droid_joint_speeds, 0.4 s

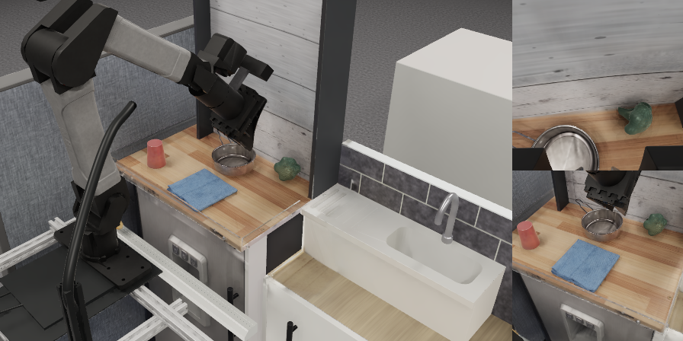R joints 0 82 46 -11 4 4, 354 -9 84, 69 -7 -72, -10 -99 -1, 28. Camera -427 -743 730, 62 56 -55, 67 -74 1

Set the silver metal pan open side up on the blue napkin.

[0.01, 0.07, -0.08, 0.18, 0.02, 0.01, 0.63]
